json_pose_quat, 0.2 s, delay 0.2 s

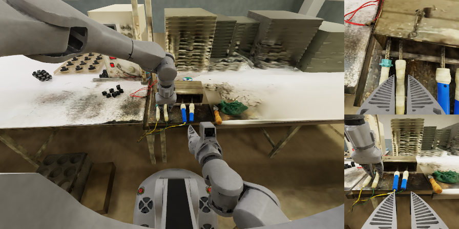R 205 -86 78, 92 3 -38, 4 -100 0, 35. L 397 57 26, 36 5 -93, 13 -99 0, 30. Camera -225 23 544, 75 0 -67, -1 -100 0
{"right": {"position": [0.205, -0.086, 0.078], "rotation": [0.010, -0.830, -0.016, -0.557], "gripper": 0.035}, "left": {"position": [0.397, 0.057, 0.026], "rotation": [0.012, -0.980, -0.064, -0.187], "gripper": 0.030}}

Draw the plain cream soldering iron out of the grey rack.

{"right": {"position": [0.205, -0.086, 0.077]}, "left": {"position": [0.400, 0.059, 0.022], "rotation": [0.012, -0.980, -0.061, -0.190], "gripper": 0.000}}
